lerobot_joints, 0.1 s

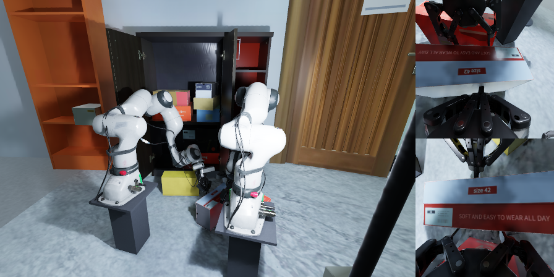R joints -1 54 3 -147 -39 201 -29, 283 -166 145, -9 26 -96, 90 -38 -19, 90. L joints 5 68 -31 -118 -12 160 117, 324 -38 139, -44 -46 -77, -84 52 18, 1. Camera -730 -333 921, 91 26 -33, 27 -96 1
{"right_j1.pos": -1.0, "right_j2.pos": 54.3, "right_j3.pos": 2.7, "right_j4.pos": -147.5, "right_j5.pos": -38.9, "right_j6.pos": 200.6, "right_j7.pos": -29.1, "right_grip.pos": 100, "left_j1.pos": 5.5, "left_j2.pos": 67.5, "left_j3.pos": -31.1, "left_j4.pos": -117.7, "left_j5.pos": -11.9, "left_j6.pos": 159.5, "left_j7.pos": 116.5, "left_grip.pos": 1}

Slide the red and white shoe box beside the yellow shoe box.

{"right_j1.pos": -1.3, "right_j2.pos": 57.4, "right_j3.pos": 2.6, "right_j4.pos": -145.5, "right_j5.pos": -38.9, "right_j6.pos": 201.6, "right_j7.pos": -29.5, "right_grip.pos": 100, "left_j1.pos": 6.3, "left_j2.pos": 68.8, "left_j3.pos": -32.3, "left_j4.pos": -117.8, "left_j5.pos": -12.5, "left_j6.pos": 162.0, "left_j7.pos": 117.1, "left_grip.pos": 0}
